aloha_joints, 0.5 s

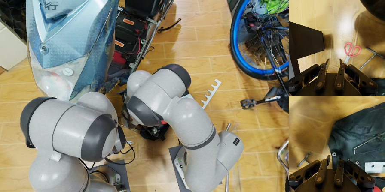R joints 32 46 1 -135 4 180 20, 379 -6 52, 0 -1 -100, 13 -99 1, 36. L joints -22 24 -12 -169 -44 173 -75, 152 141 131, -33 2 -95, 94 -8 -33, 40. Camera 87 -4 1212, 30 -7 -95, -23 -97 0
[-0.380, 0.413, -0.215, -2.945, -0.771, 3.012, -1.311, 0.45, 0.556, 0.800, 0.013, -2.357, 0.071, 3.150, 0.347, 0.40]

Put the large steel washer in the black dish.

[-0.380, 0.413, -0.215, -2.945, -0.771, 3.012, -1.311, 0.46, 0.539, 0.849, 0.021, -2.331, 0.058, 3.179, 0.327, 0.40]
